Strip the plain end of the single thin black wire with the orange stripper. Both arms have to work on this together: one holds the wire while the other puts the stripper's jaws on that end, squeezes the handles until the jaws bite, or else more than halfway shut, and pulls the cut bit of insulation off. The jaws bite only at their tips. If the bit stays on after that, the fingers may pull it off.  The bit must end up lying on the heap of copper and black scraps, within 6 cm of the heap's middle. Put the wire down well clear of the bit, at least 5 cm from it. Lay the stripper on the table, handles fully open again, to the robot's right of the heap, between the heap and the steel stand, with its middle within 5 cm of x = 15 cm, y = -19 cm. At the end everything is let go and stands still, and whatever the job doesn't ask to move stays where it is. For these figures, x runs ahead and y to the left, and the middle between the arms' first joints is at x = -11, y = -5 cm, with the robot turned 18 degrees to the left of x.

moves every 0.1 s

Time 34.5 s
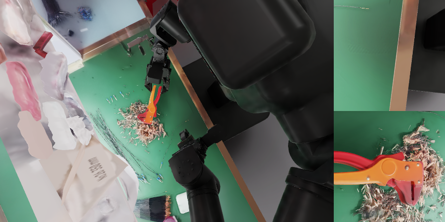C583 R493741298489586450402499520040e550649388 L532729244518598512557499418068e537602179

R505498523498530499490 L501498497
R505500524498530499490e543477487
R505503524499529499490e534479488
R503506524500528500490
R503510522499529500490
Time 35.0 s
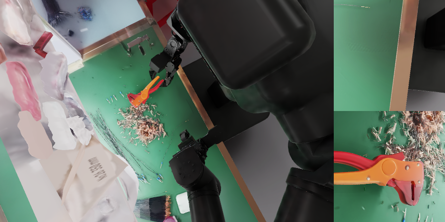C583 R493742309464584460425499566040e571639379 L533729244518598512557499418069e537602179

R505513520499524500490e518490484
R504512517500518500490e505495499
R502511512501511500490
R501510507500507500490
R500508504499505500490e493503508
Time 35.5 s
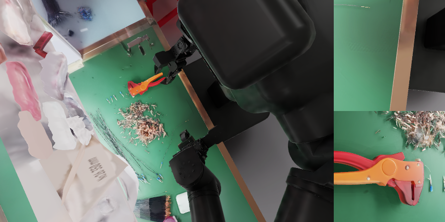C583 R495748316454584472449501586040e576637374 L533729244518598512557500418069e537602179

R498505504500503501490e489504514
R498502502501500501514
R499501500500500500512
R497503499500500500529e486505514
R496506499500500500522e481508518
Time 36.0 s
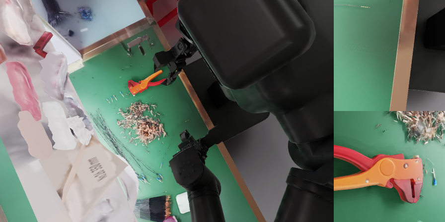C583 R495750316453584474451500587060e571639379 L533729244518598512557500418069e537602179

R494508498500498501534
R494509497500499501525
R496505498500500500519e484507511
R496500498500500500509e481505516
R493491498500499501505
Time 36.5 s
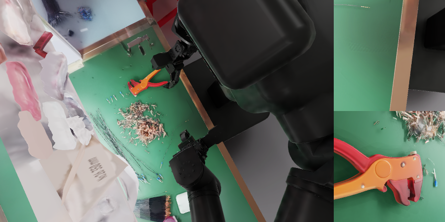C583 R492752315453584473451500587091e564642384 L533729244518598512557500418069e537602179

R493484497
R492476496e490496514
R492472498e488495517
R493474497
R495480498
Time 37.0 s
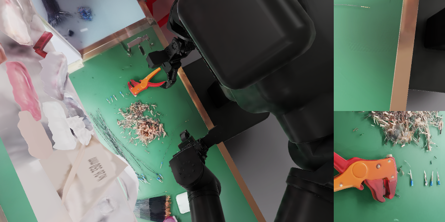C583 R489741313453584473451501587092e561640389 L533729244518598512557500418069e537602179

R497490501
R498496501e495500504
R500500502e495500504
hold
hold
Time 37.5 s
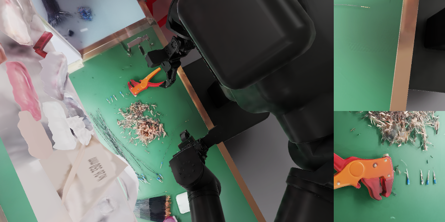C583 R489739313453584473451500587092e560640390 L533729244518598512557500418069e537602179

hold
hold
hold
hold
hold
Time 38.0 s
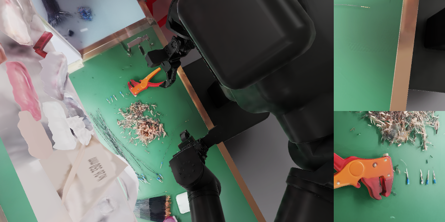C583 R489739313453584473451500587092e560640391 L533729244518598512557500418069e537602179

hold
hold
hold
hold
hold
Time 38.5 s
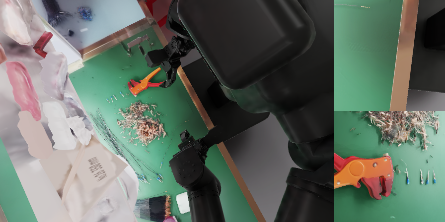C583 R489739313453584473451500587092e560640391 L533729244518598512557500418069e537602179

done
